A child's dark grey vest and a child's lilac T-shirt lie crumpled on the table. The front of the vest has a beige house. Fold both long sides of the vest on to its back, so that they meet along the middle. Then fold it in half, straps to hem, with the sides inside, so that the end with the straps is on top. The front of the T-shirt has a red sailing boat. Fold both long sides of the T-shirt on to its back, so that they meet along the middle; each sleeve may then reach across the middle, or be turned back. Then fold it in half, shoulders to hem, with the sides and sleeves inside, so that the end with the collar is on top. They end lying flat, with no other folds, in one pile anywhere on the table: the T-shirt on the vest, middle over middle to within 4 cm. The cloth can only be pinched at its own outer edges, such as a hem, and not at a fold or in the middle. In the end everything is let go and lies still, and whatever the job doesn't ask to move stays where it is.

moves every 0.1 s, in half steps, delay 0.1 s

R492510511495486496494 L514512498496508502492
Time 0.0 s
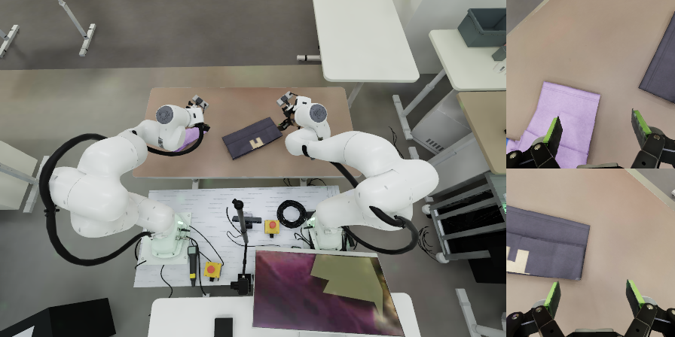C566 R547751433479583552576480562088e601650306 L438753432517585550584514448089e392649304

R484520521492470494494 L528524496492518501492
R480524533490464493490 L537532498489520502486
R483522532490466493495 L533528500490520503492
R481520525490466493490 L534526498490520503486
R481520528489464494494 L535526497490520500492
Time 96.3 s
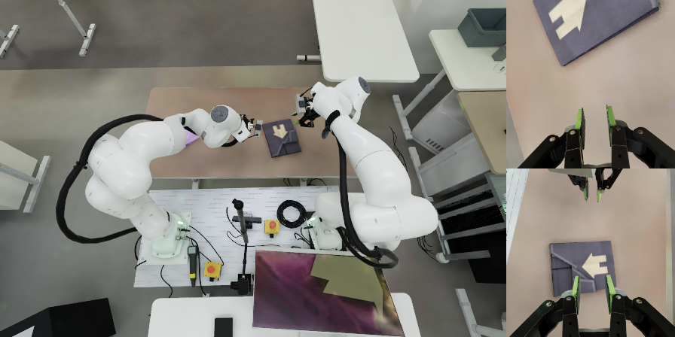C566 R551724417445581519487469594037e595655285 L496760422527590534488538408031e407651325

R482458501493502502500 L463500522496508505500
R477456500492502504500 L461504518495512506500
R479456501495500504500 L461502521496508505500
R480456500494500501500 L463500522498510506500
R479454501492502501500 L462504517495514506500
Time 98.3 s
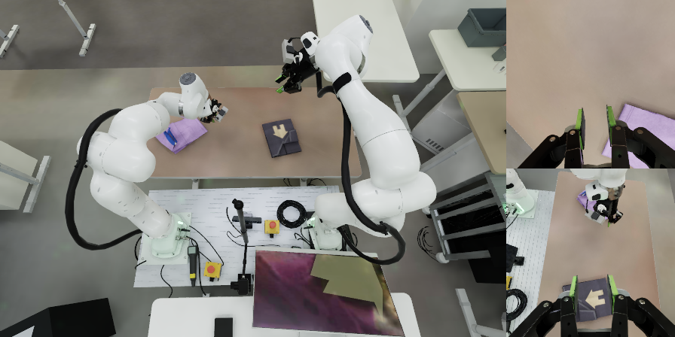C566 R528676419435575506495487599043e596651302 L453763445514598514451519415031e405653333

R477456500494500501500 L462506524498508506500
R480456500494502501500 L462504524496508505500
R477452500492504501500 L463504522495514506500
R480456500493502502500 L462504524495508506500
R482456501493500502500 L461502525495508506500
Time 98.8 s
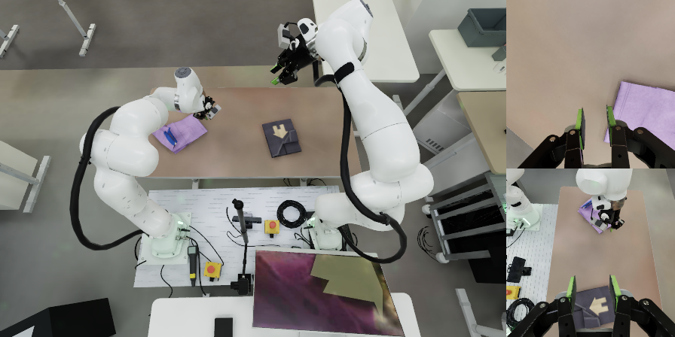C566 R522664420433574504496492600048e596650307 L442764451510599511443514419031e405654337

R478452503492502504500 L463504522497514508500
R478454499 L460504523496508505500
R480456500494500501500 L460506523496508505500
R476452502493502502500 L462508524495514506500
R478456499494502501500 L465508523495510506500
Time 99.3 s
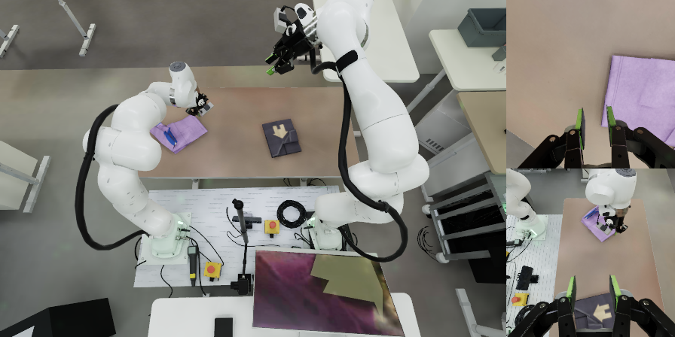C566 R517653421430571501498497600048e595650314 L432765456506600507435509424031e406656342

R488474499496500499500 L467514520495508504500
R493486500 L476518515495510504500
R491480498497500500500 L467522520495510504500
R497488498 L482512514496506502500
R500496497 L491508508497504500500
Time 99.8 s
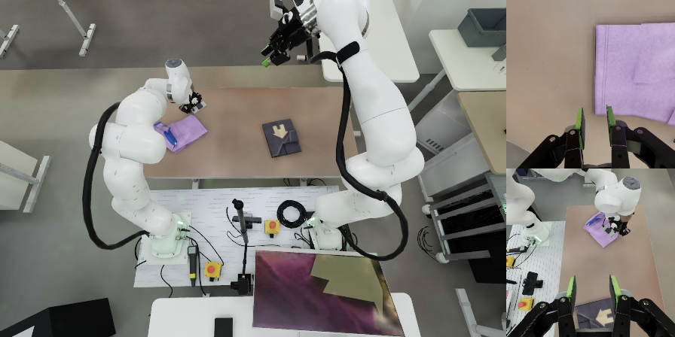C566 R513646421429571499498499600048e595650320 L423769461502600503429503429031e407659348

L490510507497504500500
L484516511496504502500
R501500496 L490512510497504500500
L494508508497504500500
L491508506497504500500
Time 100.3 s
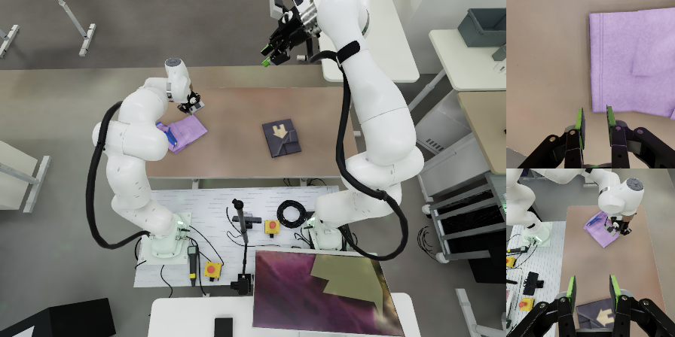C566 R513646421429571499498500600048e595650321 L420771463500600501427501431031e408661351

L491510506
L492508507497504500500
L496506505
L500502503
L504500501
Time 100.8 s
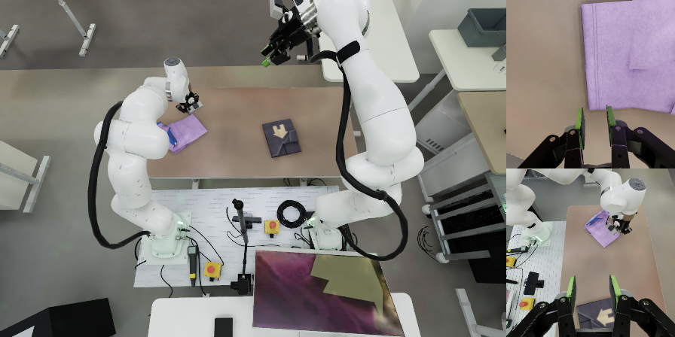C566 R513646421430571498498500600048e595650320 L418773464500600500426500433031e408662353

hold
hold
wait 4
R508526503500500497500
R516554505501498496500
R522570507502498494500
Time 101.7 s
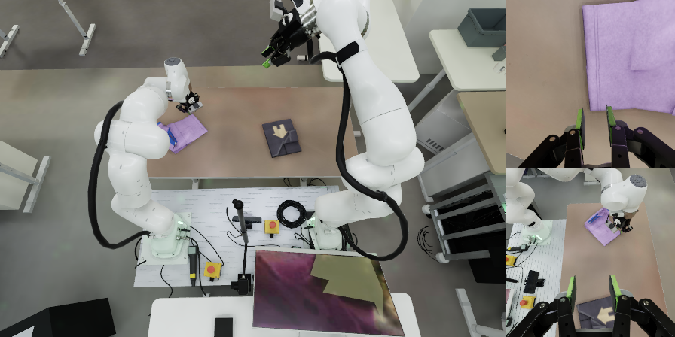C566 R514649421431572498498500600048e595650320 L418773464500600499425500433031e408662353

R522566507502498494500
R519562505502496494500
R520564507502496494500
R520566507500498493500
R521564506500498493500
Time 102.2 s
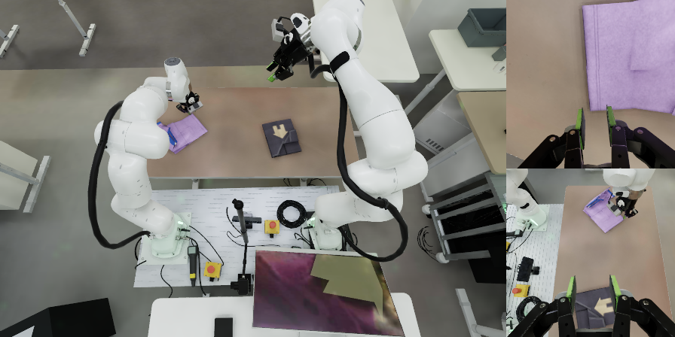C566 R520667423435576497495500600048e595650315 L418773464500600499425500433031e408662353

R519564505502498494500
R521564506502498494500
R521564506502496494500
R520564507502496494500
R521564509502498494500
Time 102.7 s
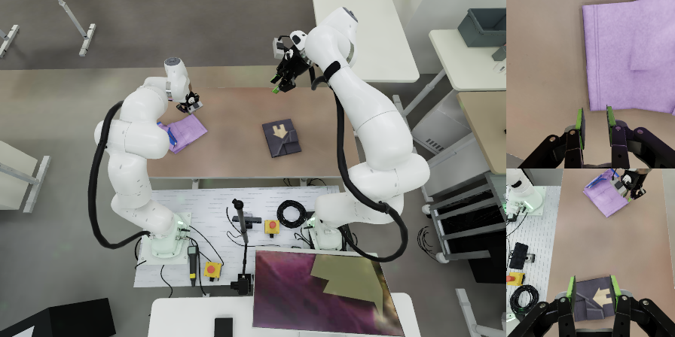C566 R525684424441580496492500600048e596650313 L418773464500600499425500433031e408662353

R520564507503498492500
R519562505503498492495
R519564505500496493495
R518566506500496493495
R518564509502498494500
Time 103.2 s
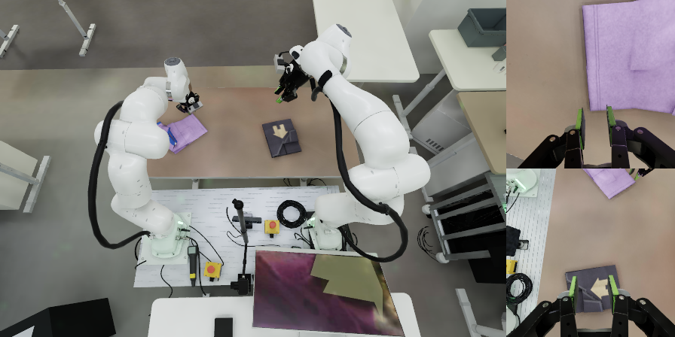C566 R531701425447584495490499599043e596650312 L418773464500600499425500433031e408662353

R518564509502498494500
R520564507502496494500
R518564509502496494500
R518564509502498494500
R518566509500498493500
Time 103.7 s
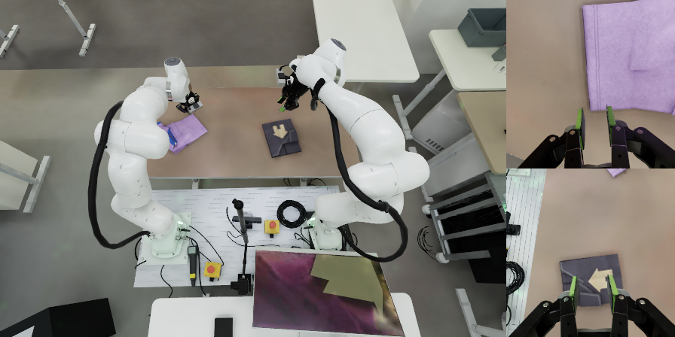C566 R537720427452588495487499599042e596650314 L418773464500600499425500433031e408662353

R518564509500496493500
R518564509500496493495
R518564509502498494495
R520564507502498494495
R518566509502496494500
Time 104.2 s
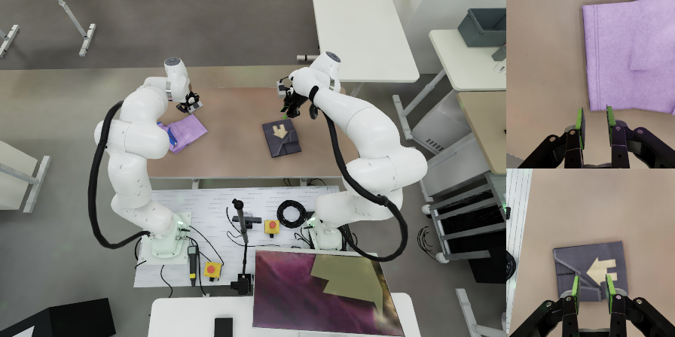C566 R542737428458591494484499599037e595650318 L418773464500600499425500433031e408662353

R517566511500496493500
R517564511500498493500
R518564509502498494500
R518564509503496492500
R521566509502496491500
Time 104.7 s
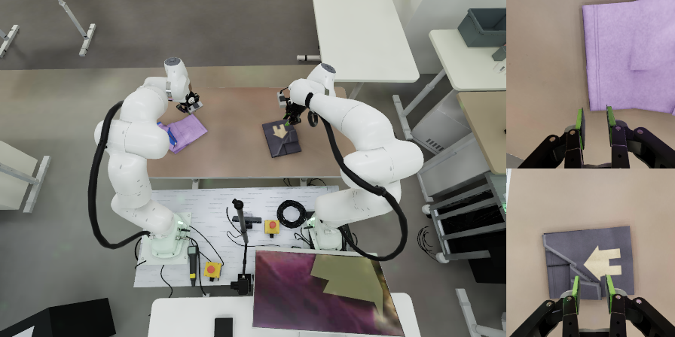C566 R547752430464593494482499598036e595650323 L418773464500600499425500433031e408662353

R520564510500496493500
R511538508
R520526510502500497495
R527520511501498496495
R531530509
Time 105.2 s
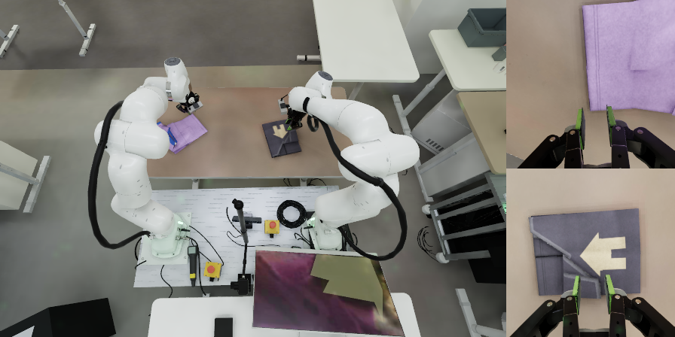C566 R552764431469595494480499598033e595651329 L418773464500600499425500433031e408662353

R516520509
R513508510501498498500
R514504508
R520508507500500497500
R515510507
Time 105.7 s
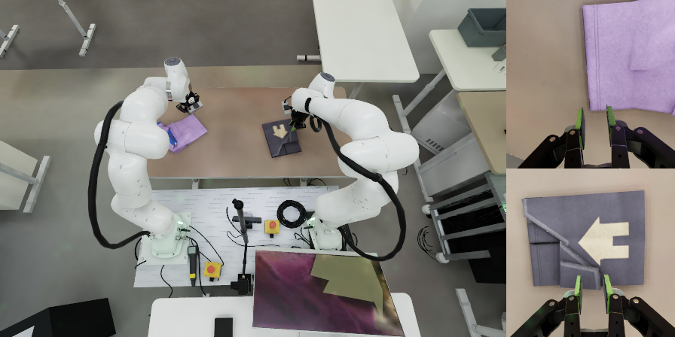C566 R558768433471596494479500598031e595652331 L418773464500600499425500433031e408662353

R511508506500498497500
R510506507
R514506508
R512506507
R505504506
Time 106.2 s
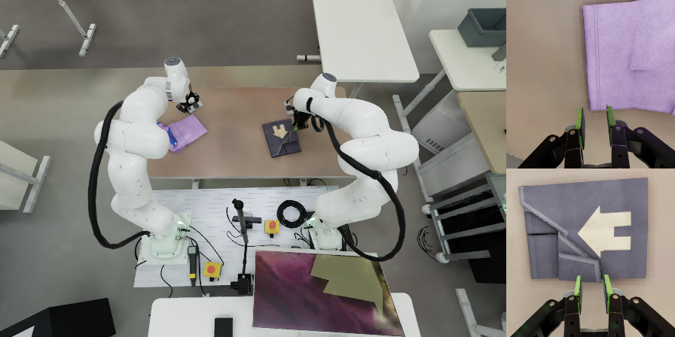C566 R562770434472596493478500598031e595652333 L418773464500600499425500433031e408662353

R499502504
R498500503
hold
hold
hold
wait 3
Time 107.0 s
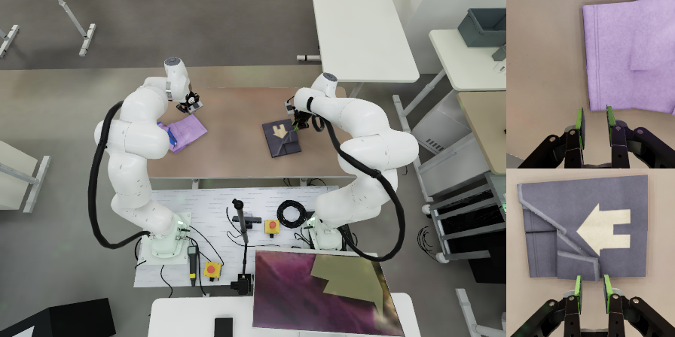C566 R562770434472596493478500597031e595652334 L418773464500600499425500433031e408662353

hold
R500516503501496498500
R501528506
R500532507501496498500
R499518504
R497510500
R496512499
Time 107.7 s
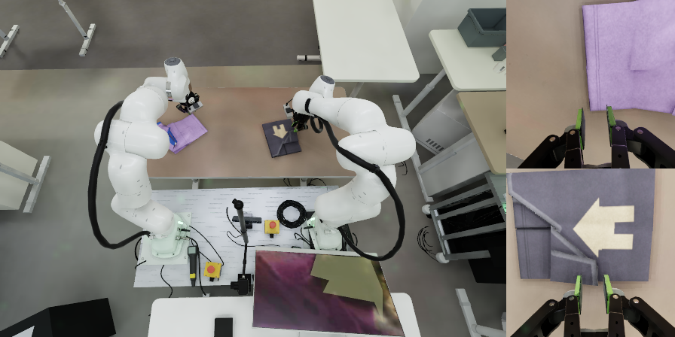C566 R562775435474596493475500597031e595653337 L418773464500600499425500433031e408662353

R496516499
R496516499
R496512499
R496510499
R496506499499498502468
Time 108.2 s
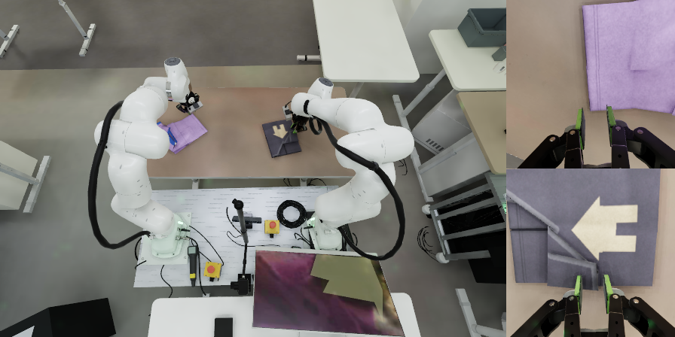C566 R561778435474596493475500597031e595654339 L418773464500600499425500433031e408662353

R497504498499498502468
R498502499499500502470
R500502500500500500481
R500500500500500500486
R500500500500500500486
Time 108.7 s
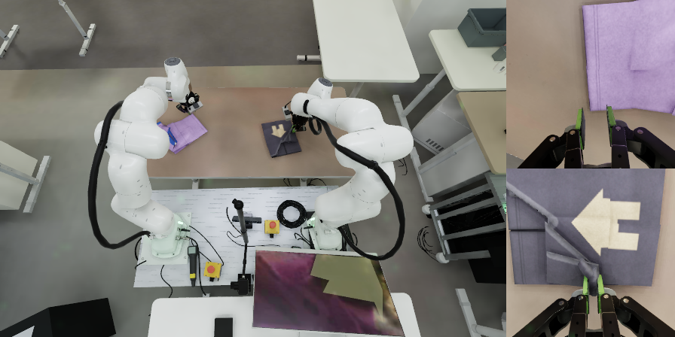C566 R561779435474596492474501597013e595653337 L418773464500600499425500433031e408662353

R501456488502500501486
R505414476
R513400447513500502490
R516424429522500504490
R518470423532502507490
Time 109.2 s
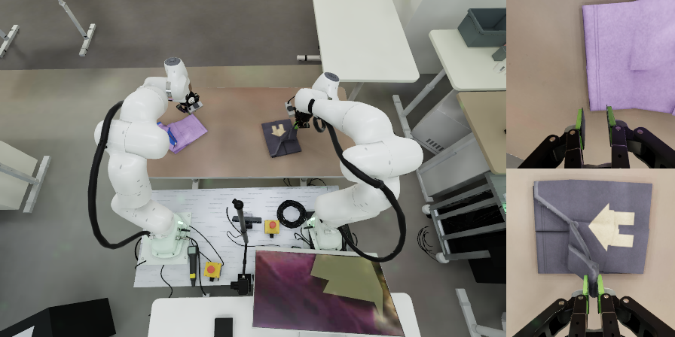C566 R562763429472596498474494596013e596651324 L418773464500600499425500433031e408662353

R514484432536500509490
R509498462521500506490
R505506464513500502490
R505504471510500503490
R510506457513500502490
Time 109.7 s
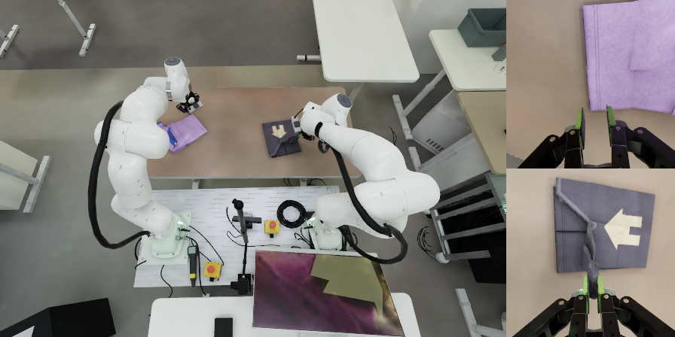C566 R565761417468593518475474593013e599651298 L418773464500600499425500433031e408662353

R506502469509500502490
R502504484501500498490
R502510487
R505512481497500498490
R505508481
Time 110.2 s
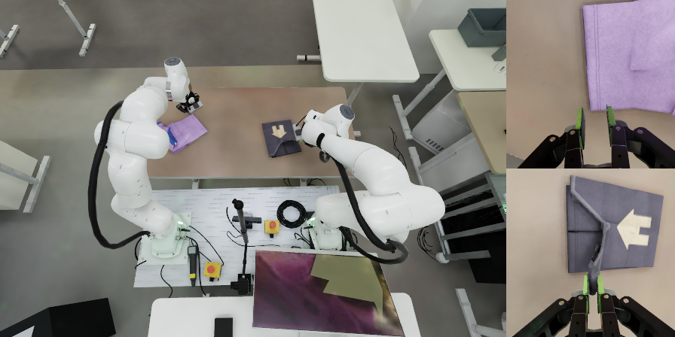C566 R566762410468592521474470592013e600653290 L418773464500600499425500433031e408662353

R502506484498500496490
R504506485
R504506485
R505506486498500499490
R503502490
